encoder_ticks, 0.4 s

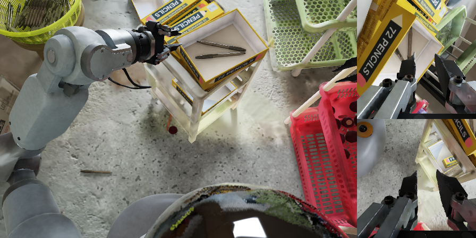R joints -80 -47 34 82 83 26 -82, 433 -280 699, -5 63 -78, 97 23 12, 22. L joints 14 -50 -9 -122 -157 -36 -81, 518 79 657, 60 -52 -61, 71 -1 71, 22. Camera 115 38 1232, 32 3 -95, 11 -99 0
1137,1516,2435,2984,2988,2341,1109,22,2205,1480,1945,663,258,1636,1127,22

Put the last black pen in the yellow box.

1137,1516,2435,2984,2988,2341,1109,23,2529,1529,1707,568,255,1729,1215,28
